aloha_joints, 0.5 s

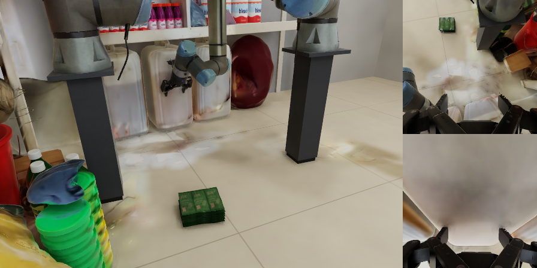R joints 127 -18 109 -218 -108 -157, 470 42 201, 65 10 -75, 15 -99 1, 88. L joints -91 -74 -132 -74 90 6, 288 243 562, -16 2 -99, 10 99 0, 88. Camera -839 280 576, 88 -25 -42, -29 -96 -3
[-1.587, -1.290, -2.300, -1.293, 1.575, 0.101, 1.00, 2.220, -0.320, 1.905, -3.813, -1.887, -2.744, 1.00]

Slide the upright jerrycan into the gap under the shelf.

[-1.587, -1.290, -2.300, -1.293, 1.575, 0.101, 1.00, 2.275, -0.562, 2.144, -3.698, -1.873, -2.664, 1.00]
